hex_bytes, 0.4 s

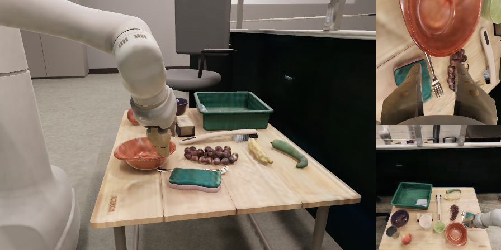R -50 267 631, 17 85 50, 24 -52 82, 49. Camera 361, 0 33 94, 100 0 0

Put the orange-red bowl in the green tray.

AEF5CA7A16E892A691A3D
